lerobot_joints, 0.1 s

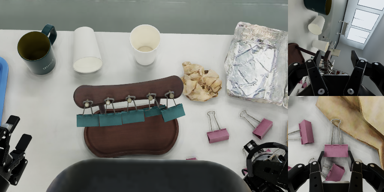R joints 38 -25 -1 73 139 30 43, 305 -312 19, 33 -26 -91, -76 -65 -8, 50. L joints 27 21 -74 -96 -127 13 18, 320 249 213, 92 -31 -22, 28 16 95, 67. Camera 48 -13 1149, 35 1 -94, 2 -100 0
{"right_j1.pos": 37.6, "right_j2.pos": -24.7, "right_j3.pos": -0.9, "right_j4.pos": 72.7, "right_j5.pos": 139.4, "right_j6.pos": 29.8, "right_j7.pos": 43.3, "right_grip.pos": 57, "left_j1.pos": 26.7, "left_j2.pos": 20.6, "left_j3.pos": -74.1, "left_j4.pos": -95.8, "left_j5.pos": -126.7, "left_j6.pos": 13.1, "left_j7.pos": 17.5, "left_grip.pos": 76}

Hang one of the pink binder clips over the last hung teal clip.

{"right_j1.pos": 37.6, "right_j2.pos": -24.7, "right_j3.pos": -0.9, "right_j4.pos": 72.7, "right_j5.pos": 139.4, "right_j6.pos": 29.8, "right_j7.pos": 43.3, "right_grip.pos": 10, "left_j1.pos": 26.7, "left_j2.pos": 20.6, "left_j3.pos": -74.1, "left_j4.pos": -95.8, "left_j5.pos": -126.7, "left_j6.pos": 13.1, "left_j7.pos": 17.5, "left_grip.pos": 76}
